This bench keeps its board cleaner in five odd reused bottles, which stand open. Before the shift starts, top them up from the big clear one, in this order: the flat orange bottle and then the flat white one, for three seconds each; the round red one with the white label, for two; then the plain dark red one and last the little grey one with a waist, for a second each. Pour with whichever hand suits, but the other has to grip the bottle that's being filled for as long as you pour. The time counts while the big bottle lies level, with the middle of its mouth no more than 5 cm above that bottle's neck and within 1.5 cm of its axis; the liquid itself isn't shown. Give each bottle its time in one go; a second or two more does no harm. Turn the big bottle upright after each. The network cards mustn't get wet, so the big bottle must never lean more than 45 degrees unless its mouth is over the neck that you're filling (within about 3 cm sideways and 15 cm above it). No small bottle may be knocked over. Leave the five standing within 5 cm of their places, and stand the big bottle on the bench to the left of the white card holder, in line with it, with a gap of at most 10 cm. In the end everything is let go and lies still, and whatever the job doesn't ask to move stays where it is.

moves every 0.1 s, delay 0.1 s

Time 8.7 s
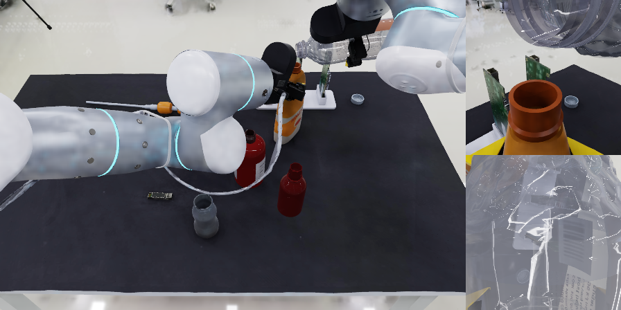C548 R564616428513584552485450585073e627542290 L537636422556551565576500435038e428569310

hold
hold
hold
hold
hold
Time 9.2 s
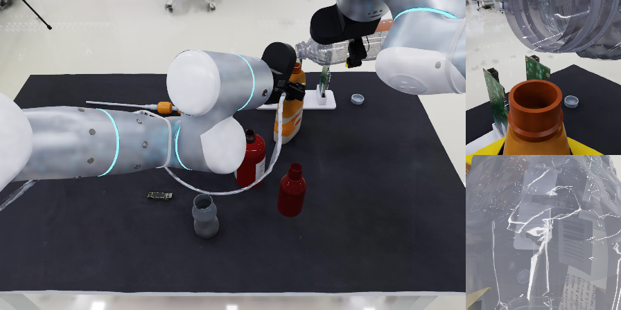C548 R564616428513585552485450585073e627543290 L537636422556551565576500435038e428569310

hold
hold
hold
hold
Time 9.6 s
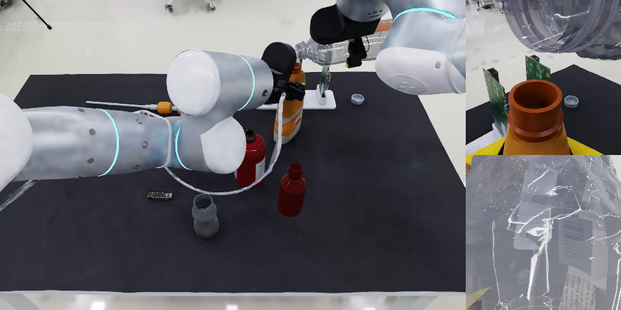C548 R564616428513584552485450585073e627543290 L537636422556551565576500435038e428569310

hold
hold
hold
hold
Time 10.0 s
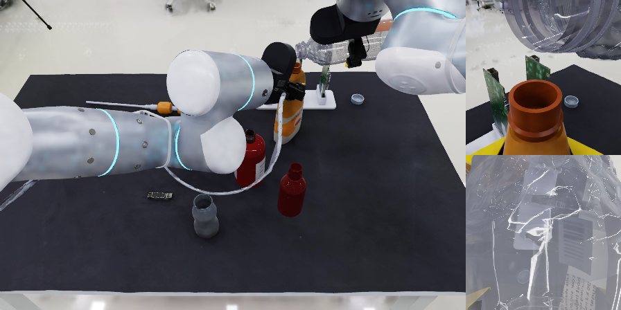C548 R564616428513584552485450585073e627543290 L537636422556551565576500435038e428569310

hold
hold
hold
hold
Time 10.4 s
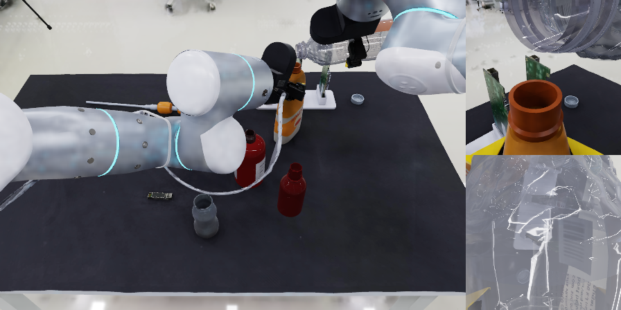C548 R564616428513584552485450585073e627543290 L537636422556551565576500435038e428569310

hold
hold
hold
hold
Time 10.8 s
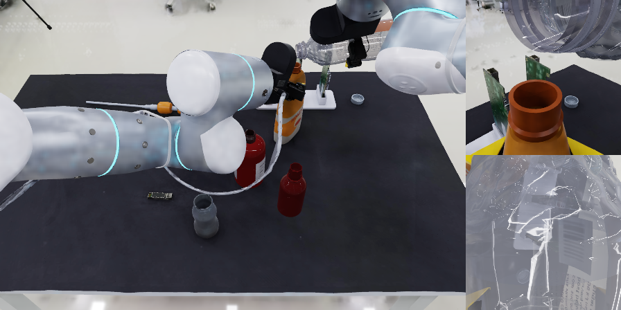C548 R564616428513584552485450585073e627543290 L537636422556551565576500435038e428569310

hold
hold
hold
hold
